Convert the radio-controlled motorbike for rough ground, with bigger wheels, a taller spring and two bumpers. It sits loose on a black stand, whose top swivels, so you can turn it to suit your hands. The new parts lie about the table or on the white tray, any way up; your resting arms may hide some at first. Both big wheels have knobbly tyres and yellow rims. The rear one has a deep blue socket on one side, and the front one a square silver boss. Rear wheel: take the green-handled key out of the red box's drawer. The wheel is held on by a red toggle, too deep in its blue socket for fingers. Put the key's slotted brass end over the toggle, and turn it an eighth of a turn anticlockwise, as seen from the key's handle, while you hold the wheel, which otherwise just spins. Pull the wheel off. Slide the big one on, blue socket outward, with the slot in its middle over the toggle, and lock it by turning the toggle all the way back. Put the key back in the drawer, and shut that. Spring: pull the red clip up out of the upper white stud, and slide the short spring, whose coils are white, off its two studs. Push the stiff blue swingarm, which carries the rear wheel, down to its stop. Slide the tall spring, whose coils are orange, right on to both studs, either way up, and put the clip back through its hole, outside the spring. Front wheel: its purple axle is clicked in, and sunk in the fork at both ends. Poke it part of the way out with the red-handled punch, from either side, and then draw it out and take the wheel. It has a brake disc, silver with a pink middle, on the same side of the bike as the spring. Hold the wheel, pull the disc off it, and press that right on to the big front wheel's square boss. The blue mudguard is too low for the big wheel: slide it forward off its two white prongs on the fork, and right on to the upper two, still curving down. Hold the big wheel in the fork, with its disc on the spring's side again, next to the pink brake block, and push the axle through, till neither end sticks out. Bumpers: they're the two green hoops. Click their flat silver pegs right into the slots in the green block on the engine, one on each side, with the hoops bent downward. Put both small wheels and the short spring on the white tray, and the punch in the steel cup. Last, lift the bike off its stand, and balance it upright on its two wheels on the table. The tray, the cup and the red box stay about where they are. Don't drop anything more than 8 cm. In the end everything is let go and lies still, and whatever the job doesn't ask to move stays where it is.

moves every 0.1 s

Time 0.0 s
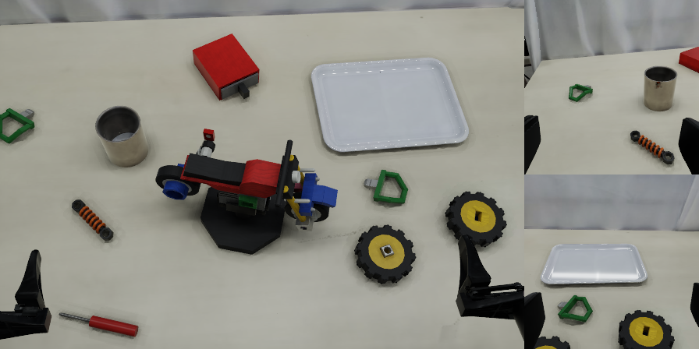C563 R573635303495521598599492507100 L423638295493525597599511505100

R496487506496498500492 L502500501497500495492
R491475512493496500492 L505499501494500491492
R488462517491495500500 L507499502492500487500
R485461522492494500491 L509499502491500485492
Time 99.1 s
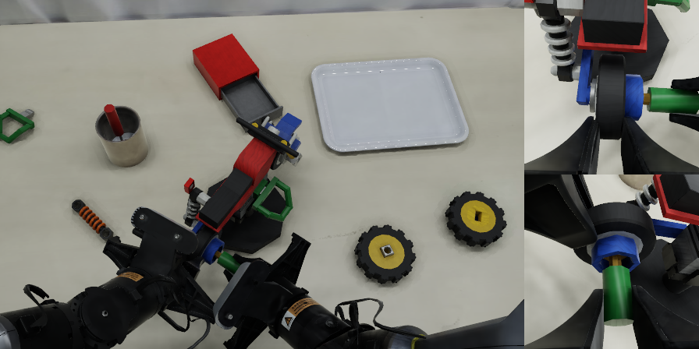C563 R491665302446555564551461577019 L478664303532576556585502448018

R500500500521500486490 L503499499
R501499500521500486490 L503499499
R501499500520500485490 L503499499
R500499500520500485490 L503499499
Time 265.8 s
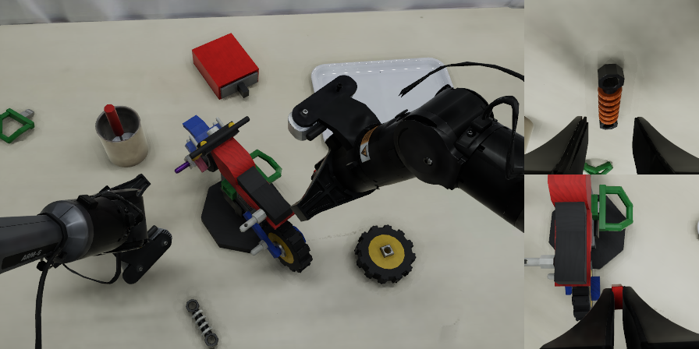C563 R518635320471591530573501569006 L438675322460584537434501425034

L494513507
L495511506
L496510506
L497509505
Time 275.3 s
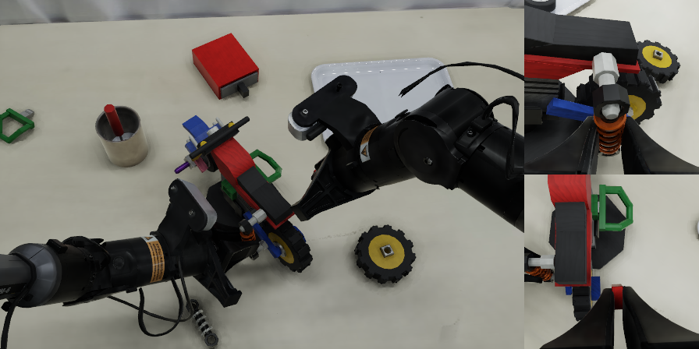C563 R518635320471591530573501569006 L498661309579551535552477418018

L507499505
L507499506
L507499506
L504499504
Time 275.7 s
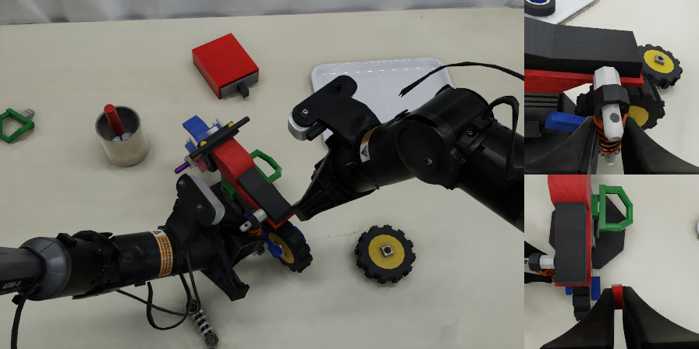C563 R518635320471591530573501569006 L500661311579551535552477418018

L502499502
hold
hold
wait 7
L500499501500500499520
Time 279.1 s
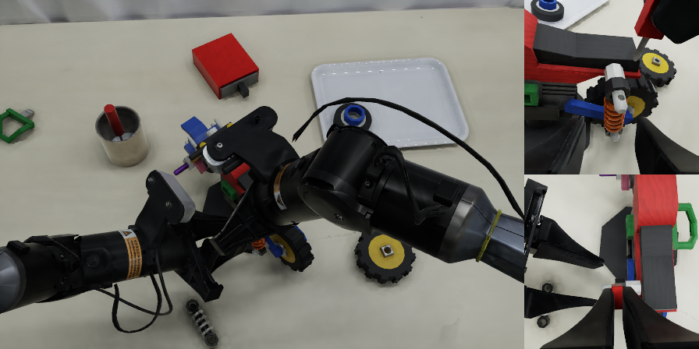C563 R497637311470591530573501568006 L493655309579550536553475419038

R495513497 L497501493
R497511497 L497501493
R499509498 L497501493
R499508499 L497501493
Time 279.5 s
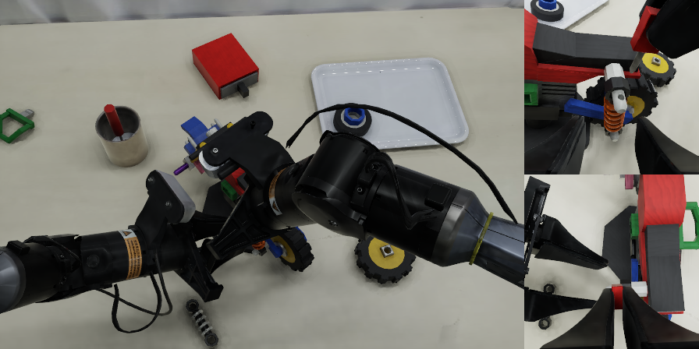C563 R496638310471591530573501568006 L492655309579550536553475419038

R499507499 L497501493
R500507499 L498500494
R500507499 L499499496
R500507499 L500499498
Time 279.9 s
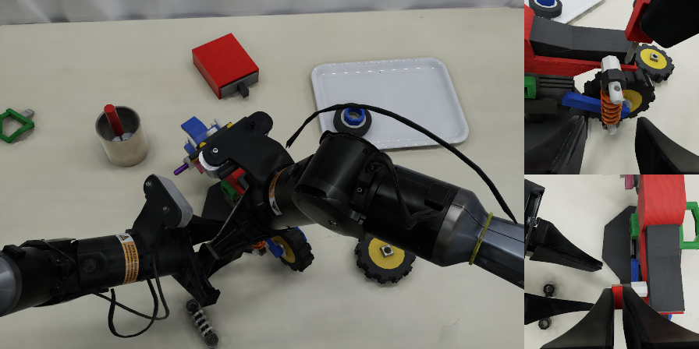C563 R496638310471591530573501568006 L492656308579550536552476418038

R500507499
R500507499
R499506499
R499504499
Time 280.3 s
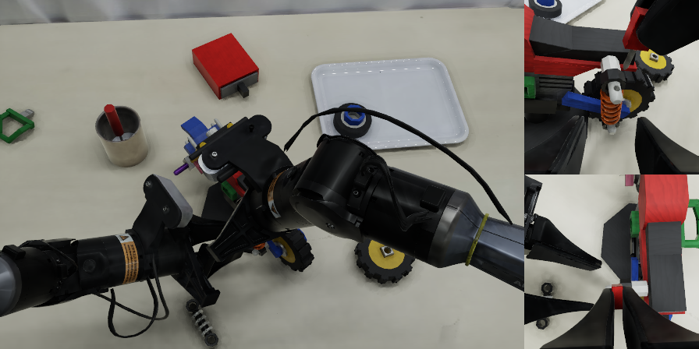C563 R496639310471591530573500568006 L492655308579550535552475418038

R499502500
hold
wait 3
R500503499
R500506499499499499494
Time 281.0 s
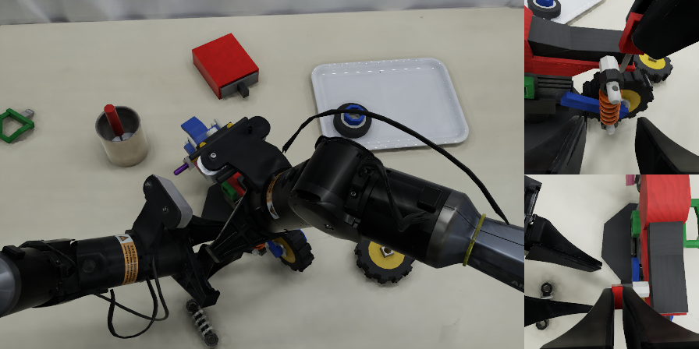C563 R496640310471591530573500568006 L492655307579550535552475418038

R500508499
R501506499
R501504499
hold
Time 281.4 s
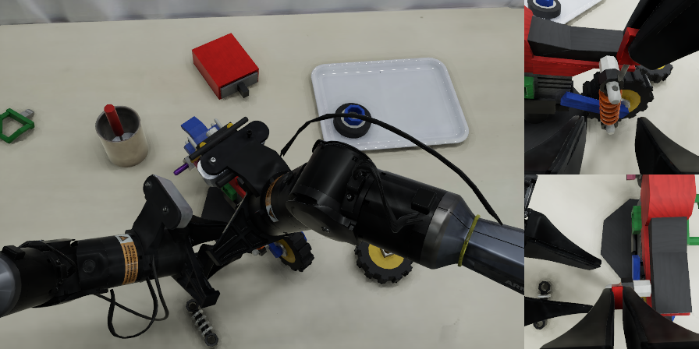C563 R496642310472591530573500569006 L492655307579550535552475418038

hold
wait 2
R500504500
R500509500
R499511500
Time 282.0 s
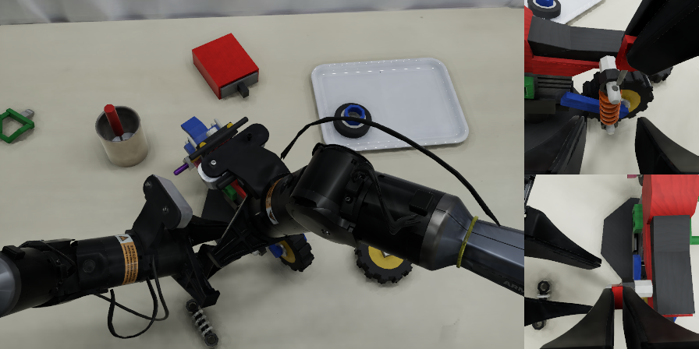C563 R496643310472591529573500569006 L492655307579550535552475418038

R499512500
R499510500
R500509500
R500509500
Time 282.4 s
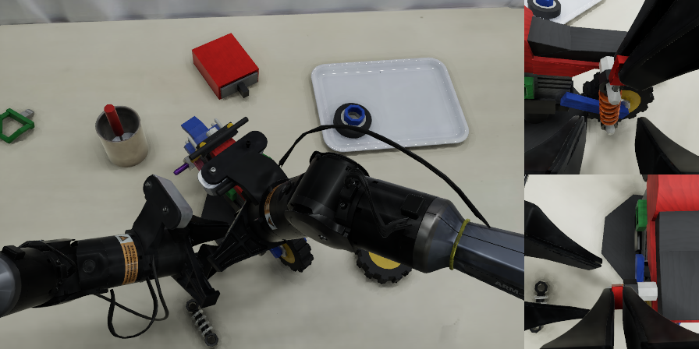C563 R496646310472591529572500569006 L492655307579550535552475418038

R500510500
R501507500
R501505501
R501502500
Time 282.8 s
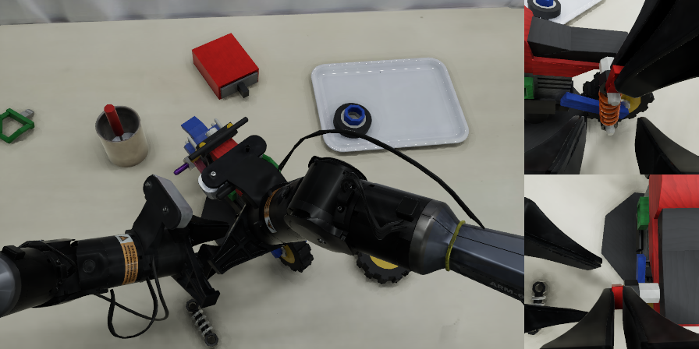C563 R496648310471591529572500570006 L492655307579550535552475418038

R501502500
R501502500
R501502500
R501502500
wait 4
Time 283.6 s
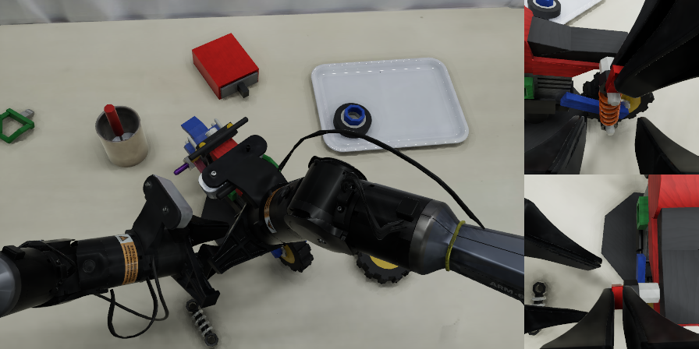C563 R496648310471591529572500569006 L492655307579550535552475418038

hold
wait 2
R501501500500500499522 L492496512505496503505
R501501500500500499522 L483492524509491505505
R500501500500500500516 L481492527510490505500
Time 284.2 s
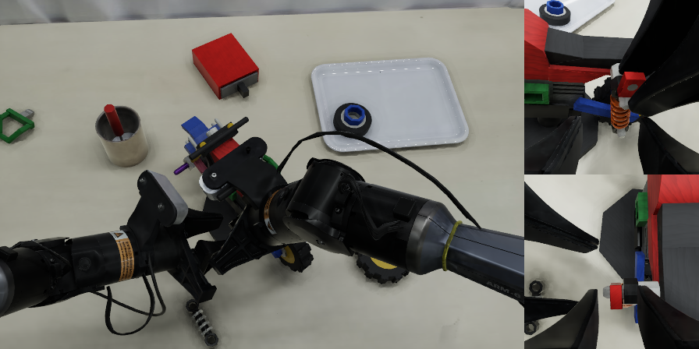C563 R497649310473592529572500569027 L489654310577550541555481419042

R499498500 L476492532510488506505
R499496501 L473491534510487507505
R499496501 L475491532509488507500
R503489494 L472490532509487508506
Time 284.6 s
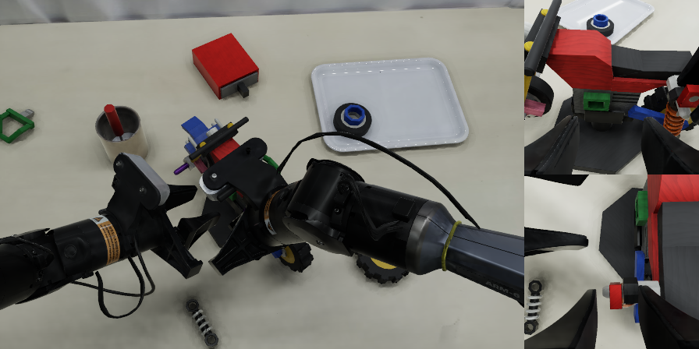C563 R497650310473592529572500569028 L481651319567550555566494425048

R508481487 L469490532509486508506
R510477485 L470491530509487508500
R506477481501501503500 L468491529508487509505
R502479479502503504500 L465491529507486509505
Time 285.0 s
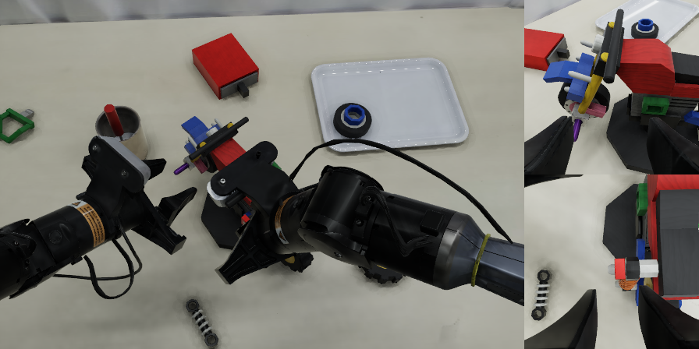C563 R499645305471591530573501569028 L471649327554550567575507434055

R500482479502504504500 L465491528506486509500
R493495480501506503507 L463492526505486509505
R487507480500507502507 L461492524504486510505
R484514481499508501500 L461493523503487510500
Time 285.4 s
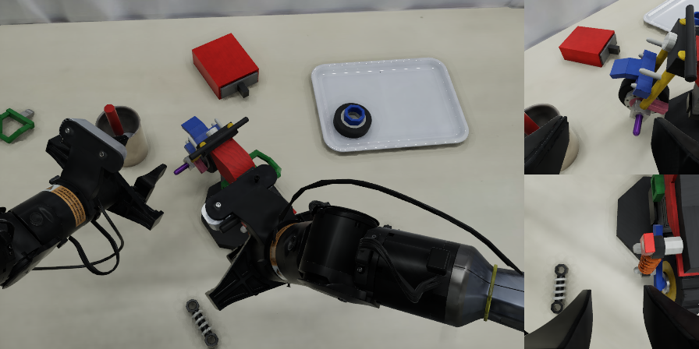C563 R496645298471590532577501564034 L459647335539551577582519446061

R481520481499507501500 L459494521501486510505
R479523480500507501500 L457495519500486510505
R479524479500506501500 L457495518499486510500
R480525478500506501500 L456497516498487510505
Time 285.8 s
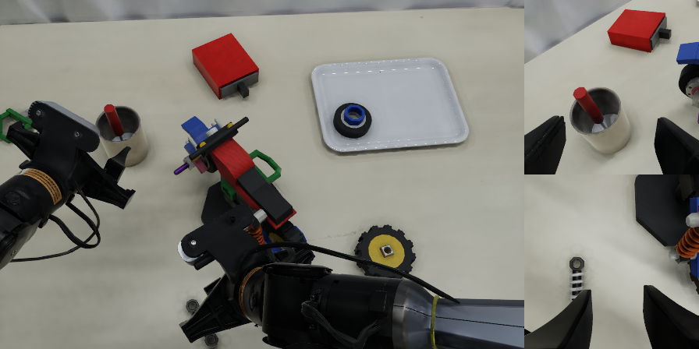C563 R491654291475591534581501558034 L445645340521554581586530458067

R481525477500506501500 L455498514496487510505
R481526477500505501500 L455500512495487510500
R484524480500504501500 L455503510492487509500
R486523482501504501500 L455506509490488509500
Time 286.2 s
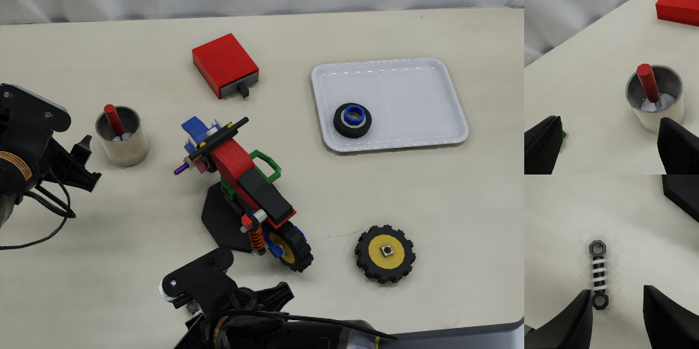C563 R486664284478591535584500554034 L431645343504559580587538468070

R488521485501503501500 L456509507489488507500
R489520493 L456514506486490505500
R491519501 L459516505485492504500
R494511503 L472514503487496501500
